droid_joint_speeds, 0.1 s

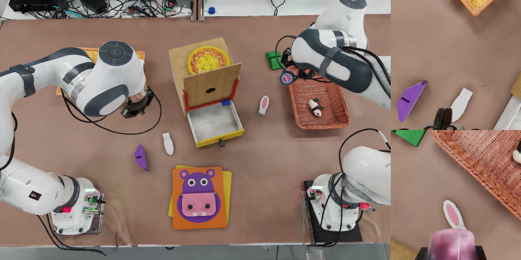R joints -32 -26 51 -141 27 126 47, 421 -347 261, 5 6 -100, -69 -72 -8, 48. L joints -25 -27 -28 -144 -6 121 -91, 260 215 285, 9 9 -99, 70 -71 0, 0. Camera -98 23 1034, 35 0 -94, -1 -100 -1

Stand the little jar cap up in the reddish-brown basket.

[-0.09, 0.14, -0.10, 0.03, 0.05, -0.03, -0.03, 0.90, 0.03, 0.18, -0.24, 0.08, 0.18, 0.07, -0.19, 1.00]
